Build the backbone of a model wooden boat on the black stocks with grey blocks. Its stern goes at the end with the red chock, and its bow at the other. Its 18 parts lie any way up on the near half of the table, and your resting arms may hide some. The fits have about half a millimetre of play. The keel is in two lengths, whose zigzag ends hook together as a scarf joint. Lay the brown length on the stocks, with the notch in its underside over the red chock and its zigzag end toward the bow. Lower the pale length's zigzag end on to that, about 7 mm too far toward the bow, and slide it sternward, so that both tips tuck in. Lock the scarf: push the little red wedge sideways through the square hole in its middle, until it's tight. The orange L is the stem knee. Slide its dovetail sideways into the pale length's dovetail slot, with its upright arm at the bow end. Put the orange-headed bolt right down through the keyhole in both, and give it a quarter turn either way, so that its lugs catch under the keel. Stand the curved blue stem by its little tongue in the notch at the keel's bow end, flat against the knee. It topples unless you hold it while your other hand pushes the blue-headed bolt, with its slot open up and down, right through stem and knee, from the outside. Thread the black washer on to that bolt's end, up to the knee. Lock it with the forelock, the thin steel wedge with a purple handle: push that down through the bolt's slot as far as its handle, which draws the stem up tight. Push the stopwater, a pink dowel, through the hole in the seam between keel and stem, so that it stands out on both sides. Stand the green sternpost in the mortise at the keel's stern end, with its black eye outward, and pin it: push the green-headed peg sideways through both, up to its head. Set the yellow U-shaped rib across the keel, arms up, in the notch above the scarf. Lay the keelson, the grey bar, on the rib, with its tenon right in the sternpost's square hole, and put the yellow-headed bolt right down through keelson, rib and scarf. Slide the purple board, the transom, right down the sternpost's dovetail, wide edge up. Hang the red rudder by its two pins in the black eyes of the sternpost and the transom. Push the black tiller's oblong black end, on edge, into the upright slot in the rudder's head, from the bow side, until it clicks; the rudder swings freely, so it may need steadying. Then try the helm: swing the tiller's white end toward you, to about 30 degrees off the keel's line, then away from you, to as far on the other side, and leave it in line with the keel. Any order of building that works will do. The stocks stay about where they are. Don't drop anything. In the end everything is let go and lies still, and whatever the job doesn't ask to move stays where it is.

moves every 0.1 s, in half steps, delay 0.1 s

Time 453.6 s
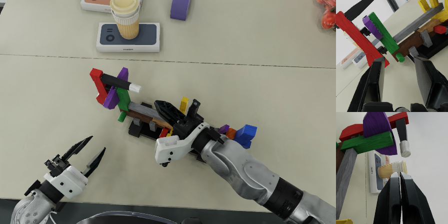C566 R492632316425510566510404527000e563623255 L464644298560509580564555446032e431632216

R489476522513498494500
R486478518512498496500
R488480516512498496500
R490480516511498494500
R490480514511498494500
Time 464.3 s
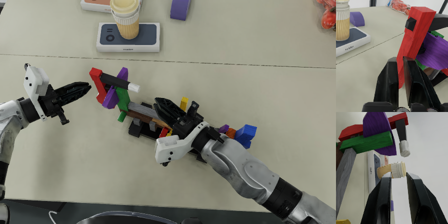C566 R496632314427508568515405528019e564624251 L456640326581519556558482421008e422628254

R547498471491516519510 L488520473510484517509
R548502467489516520509 L495520460513482518509
R555510462487518520505 L499526448511482519506
R551506461487516522500 L507512449516482516510
R551508459487516522500 L511506448520480513509
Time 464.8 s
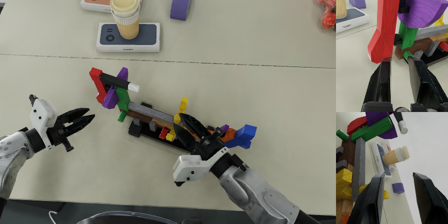C566 R506634305434505575532412534029e569622238 L458647314574525562566490425021e421630239

R553510458487518522500 L516506443520478513505
R535504473492512515500e508484456 L508498467518484512500
R538506468490512517500 L514492468519480507500
R549510459487516520500 L521492461521474503500
R551516457484516518500 L526496456518474500500
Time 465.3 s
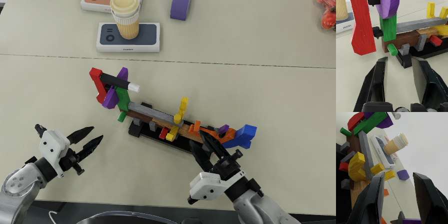C566 R516637296442505582548421539029e572617227 L463649302565520574575499434025e425631225

R549510457487516522500 L520484471518476498500
R552514454485518524500 L514480482518476496500
R551520459485516520500 L508484487514478496500
R544516466486514518500 L505486491510482497500
R538516468488512514500 L501490492506484497500
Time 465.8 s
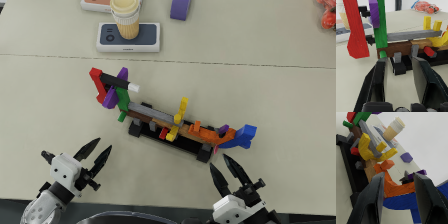C566 R525639287451504587564434539029e573608220 L468644298554508584584502445025e433632215

R536518469488512512500 L497494492504484497500
R529516476489510510500 L495498495504488499500
R526516480491508507500 L495502495502490500500
R522516483491506505500 L495504495502492500500
R522518483490506503500 L493508495500492500500
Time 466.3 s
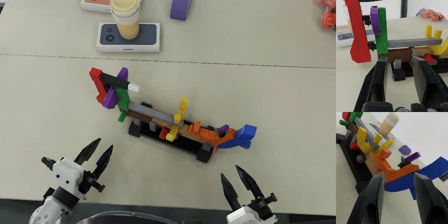C566 R530641283455504589571441538029e573605218 L469642297550503587587501450025e436633212

R520518483488506504500 L493508495500494502500
R518520483488506502500 L493512495498494502500
R516520484490506501500 L495512495498492502500
R516520484490506501500 L495514493498490500500
R512518486490504501500 L493512495498492500500
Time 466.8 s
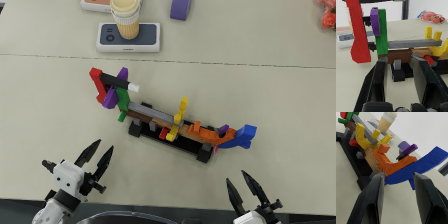C566 R533642281458504591574444537029e573604218 L469642297548501588588501452025e437633211

R509516489492502499500 L493512495498494502500
R507514491492502497500 L494510497
R507516491492502497500 L495510497
R505514491494502497500e499498494 L495510497496496503500
R505514493494502499500 L494510497496496503500
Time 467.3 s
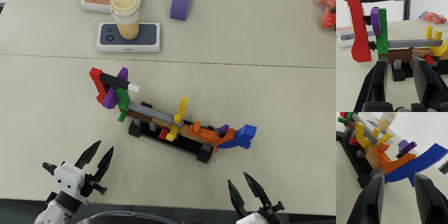C566 R534642280458505590575445538029e573604218 L469643296547501588588501453025e438633211

R503510495 L496508499
R504506499 L498504498
R502504500
hold
hold
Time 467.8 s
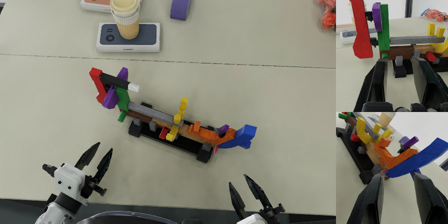C566 R534643279458507591575446539029e573604217 L468644296546503589589501454025e438632210

hold
hold
hold
hold
hold
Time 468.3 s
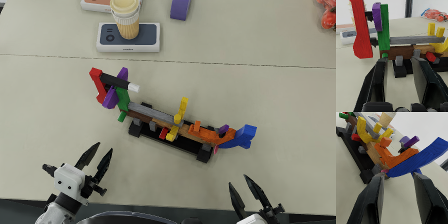C566 R534644279458508591574446539029e573604217 L468644296546503589589501454025e438632210

hold
hold
hold
hold
hold
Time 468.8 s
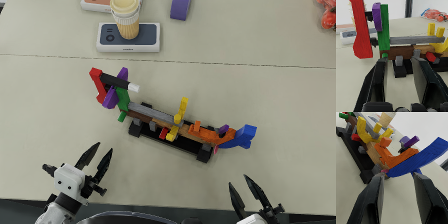C566 R534644279458508591575446539029e573604217 L468644296546503589589501454025e438632210

hold
hold
hold
hold
hold
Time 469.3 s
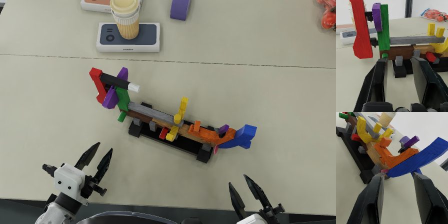C566 R534644279458508591575446539029e573604217 L468644296546503589589501454025e438632210

done
